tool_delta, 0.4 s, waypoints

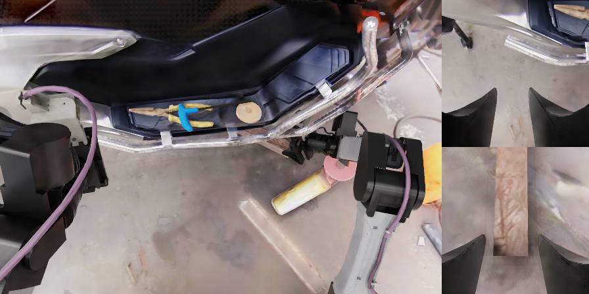R 218 850 468, -73 50 47, 51 -7 86, 60. L -241 492 240, -19 54 82, 98 6 19, 36. Camera 899, 0 88 48, 100 0 0

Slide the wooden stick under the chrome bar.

R490498519500499502499 L500500500500500500501
